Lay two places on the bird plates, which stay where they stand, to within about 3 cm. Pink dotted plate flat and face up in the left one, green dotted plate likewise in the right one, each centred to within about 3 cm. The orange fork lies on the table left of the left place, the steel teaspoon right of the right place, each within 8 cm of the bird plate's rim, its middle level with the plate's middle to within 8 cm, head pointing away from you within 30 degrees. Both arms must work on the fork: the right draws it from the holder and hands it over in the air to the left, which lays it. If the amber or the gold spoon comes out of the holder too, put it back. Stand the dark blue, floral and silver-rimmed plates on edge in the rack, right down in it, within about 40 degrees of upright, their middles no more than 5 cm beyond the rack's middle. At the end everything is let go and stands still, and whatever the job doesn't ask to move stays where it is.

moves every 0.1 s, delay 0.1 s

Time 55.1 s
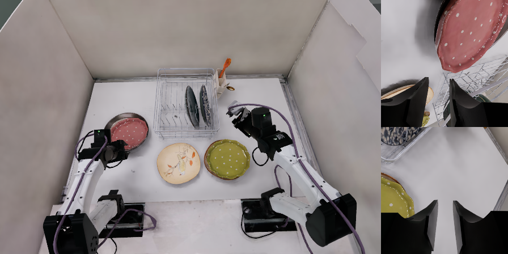C559 R551691374474556578566451557023 L424714353494587549477451584029

L500512523508500499500
L500512523508501499500
L500512524508501499500
L500512524507501499500
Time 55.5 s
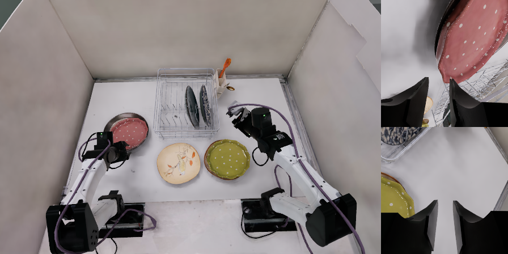C559 R551692374474557578566451557023 L424721355493586550476450583029

L501511522506501499500
L502510520505502499500
L502507515504501499500
L502505511502501499500
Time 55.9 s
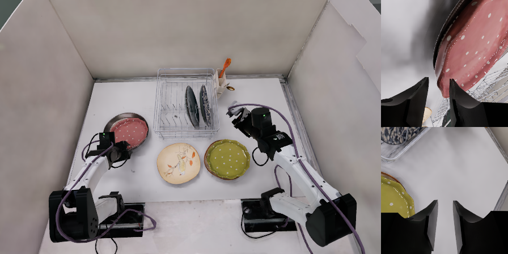C559 R551692374474557578566452557023 L423726359493586550475449583029

L502501508502501499500
L502499507503501499500
L502497507503501499500
L502497507503501499500
